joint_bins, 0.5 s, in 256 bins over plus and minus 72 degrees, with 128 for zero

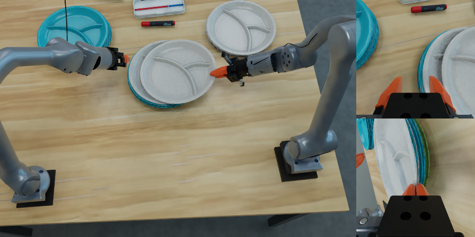R joints 9 106 -29 -19 46 39, 294 -182 88, 24 77 -59, -16 -57 -81, 2. L joints -41 107 -60 8 9 -24, 375 120 111, 52 -27 -81, -30 -95 12, 42. Camera -260 -26 999, 41 -2 -91, -10 -99 -2

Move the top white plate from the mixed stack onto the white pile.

113 122 120 151 137 117 0 128 128 128 128 128 128 119
